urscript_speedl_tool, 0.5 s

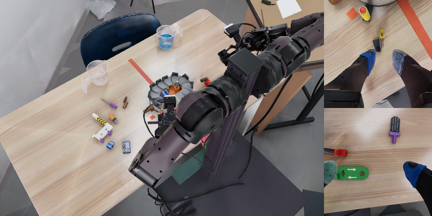R 284 933 853, -21 86 47, 83 -10 55, 93. L 28 1022 578, -2 88 48, 100 0 4, 23. Camera 1105, 0 85 53, 100 0 0

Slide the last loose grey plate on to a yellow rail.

speedl(in_tool([0.000, 0.000, 0.000, 0.00, 0.00, 0.00]), a=5) # right
rq_move(1) # right
speedl(in_tool([-0.021, -0.010, -0.006, 0.08, 0.02, -0.14]), a=5) # left
rq_move(192) # left
